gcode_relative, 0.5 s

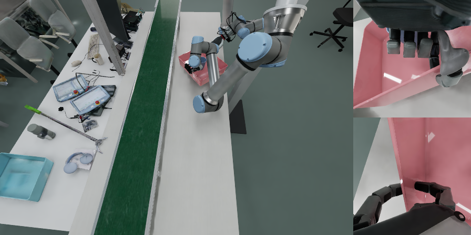R 163 -168 113, -10 -43 -90, 77 54 -35, 6, tips 17 128 186, 20 150 184, 5 133 125, -17 130 124, -39 129 119. L 367 69 114, 58 -9 -81, -56 -77 -31, 6, tips -27 121 191, -26 143 188, -13 128 130, 9 128 128, 30 129 121. Camera 438 1043 1105, 3 -45 -89, -100 -6 0

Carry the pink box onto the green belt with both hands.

T1 G91 G1 X45.6 Y11.3 Z102.5 A0.0 B0.2 C17.7 S0.0
T2 G91 G1 X-35.8 Y59.2 Z101.8 A-0.3 B-0.2 C17.6 S0.0
